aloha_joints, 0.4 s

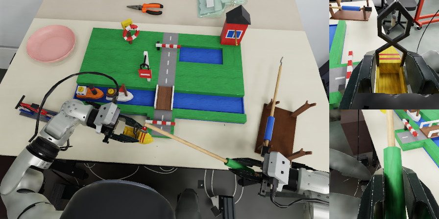R joints 19 -66 -25 -7 49 1 83, 184 -199 137, 22 91 -35, 97 -23 0, 18. L joints -40 58 -27 -2 -49 10 -74, 243 49 137, -18 -95 -25, -98 18 1, 31. Camera 79 -37 660, 42 4 -91, 9 -100 0
[-0.699, 1.011, -0.471, -0.035, -0.857, 0.170, -1.293, 0.34, 0.339, -1.158, -0.444, -0.129, 0.855, 0.016, 1.443, 0.19]

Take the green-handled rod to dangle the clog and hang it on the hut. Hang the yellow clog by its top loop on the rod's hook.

[-0.705, 0.960, -0.518, -0.101, -0.819, 0.202, -1.203, 0.00, 0.339, -1.158, -0.444, -0.129, 0.855, 0.016, 1.443, 0.00]
